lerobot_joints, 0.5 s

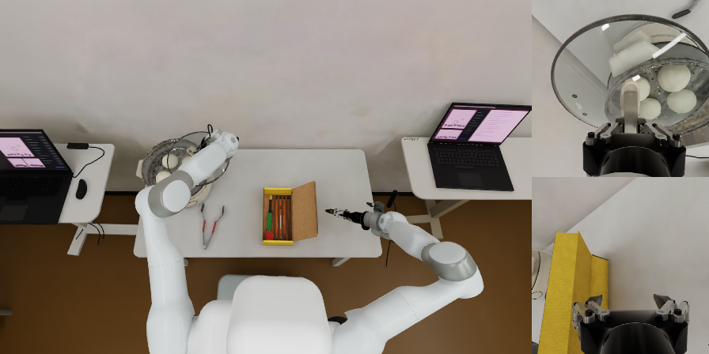R joints 53 30 -139 84 137 -18 -31, 499 -313 125, 37 60 -71, 1 -76 -65, 89. L joints -51 -80 120 -59 -11 12 63, 704 317 298, 32 55 -77, -86 51 0, 20. Camera 58 -16 1413, 43 1 -90, 3 -100 0
{"right_j1.pos": 53.5, "right_j2.pos": 30.2, "right_j3.pos": -138.8, "right_j4.pos": 84.4, "right_j5.pos": 136.7, "right_j6.pos": -18.1, "right_j7.pos": -31.0, "right_grip.pos": 99, "left_j1.pos": -50.7, "left_j2.pos": -79.6, "left_j3.pos": 119.7, "left_j4.pos": -59.1, "left_j5.pos": -10.6, "left_j6.pos": 12.1, "left_j7.pos": 63.0, "left_grip.pos": 22}

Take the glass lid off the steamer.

{"right_j1.pos": 53.5, "right_j2.pos": 30.2, "right_j3.pos": -138.8, "right_j4.pos": 84.4, "right_j5.pos": 136.7, "right_j6.pos": -18.1, "right_j7.pos": -31.0, "right_grip.pos": 100, "left_j1.pos": -50.9, "left_j2.pos": -81.2, "left_j3.pos": 114.5, "left_j4.pos": -62.3, "left_j5.pos": -2.5, "left_j6.pos": 7.2, "left_j7.pos": 58.4, "left_grip.pos": 0}
